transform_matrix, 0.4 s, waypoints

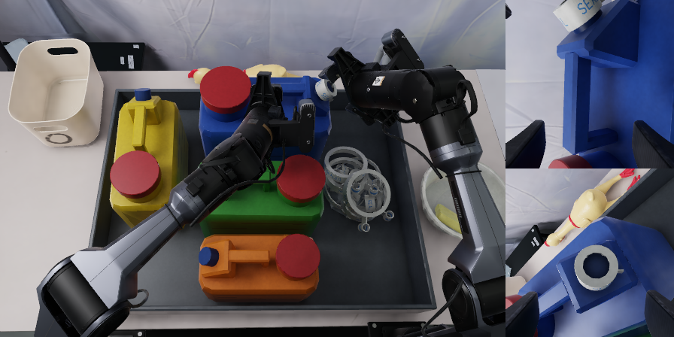R 428 -153 343, 57 31 -76, -45 -66 -61, 75. L 412 -33 315, 79 -29 -54, -57 -1 -82, 61. Camera 2 23 920, 42 -2 -91, -2 -100 1
right matrix: 0.689 -0.447 0.571 0.428 -0.686 -0.656 0.315 -0.153 0.234 -0.608 -0.759 0.343; gripper: 0.075
left matrix: -0.233 -0.571 0.787 0.412 -0.956 -0.014 -0.293 -0.033 0.178 -0.821 -0.543 0.315; gripper: 0.061

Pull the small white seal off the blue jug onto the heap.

right matrix: 0.684 -0.436 0.585 0.433 -0.682 -0.667 0.301 -0.158 0.259 -0.604 -0.753 0.339; gripper: 0.076
left matrix: -0.277 -0.543 0.793 0.421 -0.947 0.013 -0.322 -0.029 0.164 -0.840 -0.517 0.322; gripper: 0.062
